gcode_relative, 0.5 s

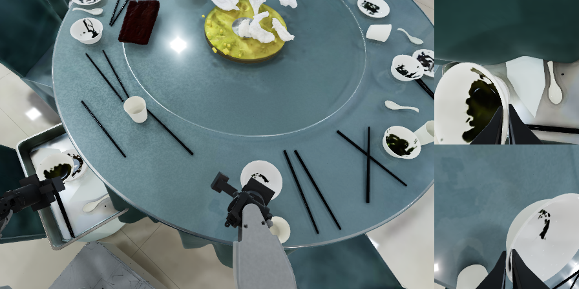R 608 -244 82, 41 1 -91, 91 2 41, 6. L 324 296 -76, 59 10 -80, -46 -78 -44, 7. Camera 421 -213 737, 36 19 -91, 57 -82 5

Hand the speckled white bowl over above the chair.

T1 G91 G1 X2.1 Y-4.9 Z5.8 A-0.1 B0.1 C0.0 S0.0
T2 G91 G1 X7.7 Y-37.8 Z-125.2 A-0.7 B-1.9 C-1.1 S0.0
